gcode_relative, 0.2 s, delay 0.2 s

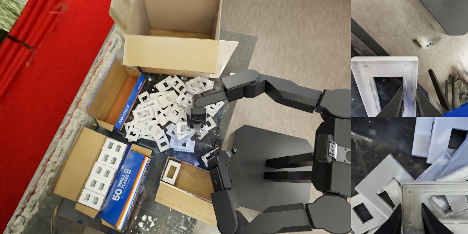R 519 -75 58, -6 26 -96, 96 27 2, 24. L 356 71 12, 0 0 -100, -68 73 0, 15. Camera 554 203 1263, 7 -25 -97, -97 -25 -1

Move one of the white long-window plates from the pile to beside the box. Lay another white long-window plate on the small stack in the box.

T1 G91 G1 X-1.2 Y1.8 Z0.0 A0.9 B0.2 C-0.2 S12.9
T2 G91 G1 X-1.0 Y-1.8 Z22.6 A0.2 B0.1 C0.2 S4.9
